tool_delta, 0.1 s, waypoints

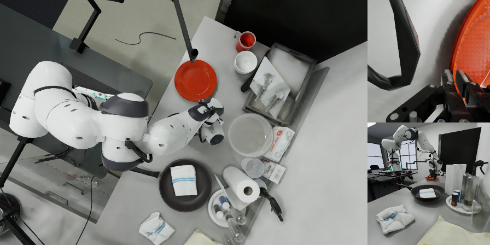R 101 1034 163, -14 77 63, -19 -64 74, 13. Camera 1080, 0 100 4, 100 0 0

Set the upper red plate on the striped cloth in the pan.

R502501500500500501501
